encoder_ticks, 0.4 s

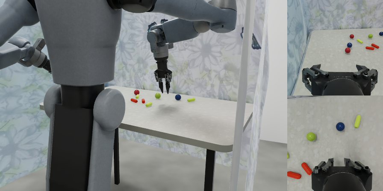R joints 17 53 -62 98 152 -13 78, 497 -127 71, 20 -6 -98, -23 -97 1, 31. L joints 108 -80 -73 -136 -14 35 45, 304 319 134, 78 -24 -57, -28 -96 2, 103. Camera -705 -553 350, 89 40 -23, 41 -91 0
2238,2646,1343,3161,3777,1899,2938,31,3279,1135,1220,500,1885,2446,2559,103

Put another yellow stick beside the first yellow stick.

2233,2677,1329,3226,3779,1924,2955,35,3279,1135,1220,500,1885,2446,2559,103
